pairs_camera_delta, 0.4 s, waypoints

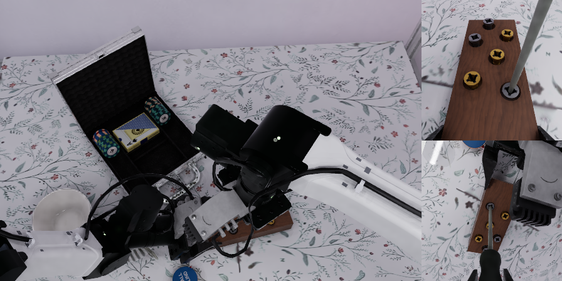R 59 110 651, -6 44 90, -55 -77 34, 23. L 1 176 793, 86 5 51, 24 84 -49, 72. Camera 811, -2 -50 -87

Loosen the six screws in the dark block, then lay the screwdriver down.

R: position x=-4 y=-7 z=-10 rotation rx=+4.2 ry=-17.7 rz=-32.3 grip=-23 | L: position x=+0 y=+0 z=+0 rotation rx=+0.1 ry=+0.1 rz=+0.1 grip=-41
